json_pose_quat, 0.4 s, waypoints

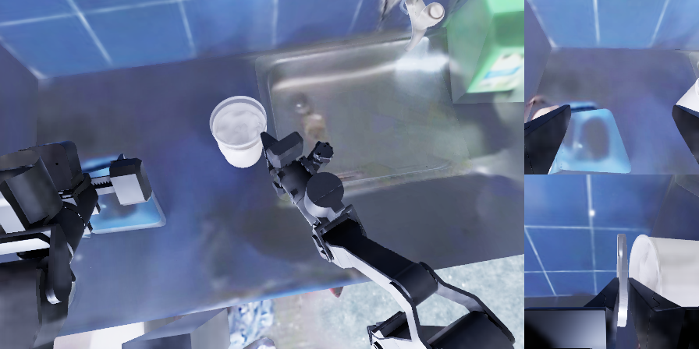R 411 -42 171, 90 42 -11, -9 -8 -99, 6. L 354 236 291, 76 2 -65, 3 -100 0, 86. Camera 144 3 812, 29 -4 -96, -14 -99 0
{"right": {"position": [0.411, -0.042, 0.171], "rotation": [0.555, -0.637, 0.389, -0.368], "gripper": 0.006}, "left": {"position": [0.354, 0.236, 0.291], "rotation": [0.006, -0.908, -0.013, -0.418], "gripper": 0.086}}

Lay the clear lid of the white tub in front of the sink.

{"right": {"position": [0.411, -0.042, 0.188], "rotation": [0.554, -0.635, 0.390, -0.369], "gripper": 0.004}, "left": {"rotation": [0.006, -0.908, -0.013, -0.419]}}
